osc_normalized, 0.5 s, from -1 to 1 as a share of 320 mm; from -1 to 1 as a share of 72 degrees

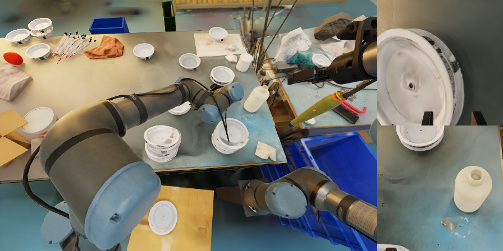R 372 -436 426, 48 3 -87, 3 -100 -2, 87. L 493 -95 109, 36 43 -83, -56 -61 -56, 35. Camera 67 -12 766, 42 -7 -91, -7 -100 4

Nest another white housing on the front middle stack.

[0.000, 0.000, 0.000, 0.000, 0.000, 0.000, -0.99, -0.181, 0.096, 0.139, 0.008, 0.131, -0.110, 0.20]
